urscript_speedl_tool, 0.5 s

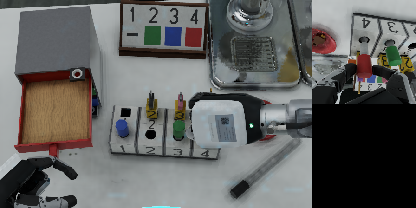R 86 717 345, -6 86 51, -100 -1 -10, 25, tips 11 112 168, 7 158 176, -1 112 105, -22 117 102, -41 128 102. L -164 676 211, 96 27 3, -11 30 95, 41, tips 13 106 164, 20 168 177, 17 111 102, 38 117 97, 57 126 94. Camera 843, -2 88 48, 100 3 0

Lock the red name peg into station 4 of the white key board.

speedl(in_tool([0.005, 0.000, 0.010, 0.00, 0.00, 0.00]), a=5) # right
rq_move(235) # right
set_thumb([0.000, 0.000, 0.000]) # right
set_index([0.000, 0.000, 0.000]) # right
set_middle([0.000, 0.000, 0.000]) # right
set_ring([0.000, 0.000, 0.000]) # right
set_little([0.000, 0.000, 0.000]) # right
speedl(in_tool([0.000, 0.000, 0.000, 0.00, 0.00, 0.00]), a=5) # left
rq_move(130) # left
set_thumb([0.000, 0.000, 0.000]) # left
set_index([0.000, 0.000, 0.000]) # left
set_middle([0.000, 0.000, 0.000]) # left
set_ring([0.000, 0.000, 0.000]) # left
set_little([0.000, 0.000, 0.000]) # left
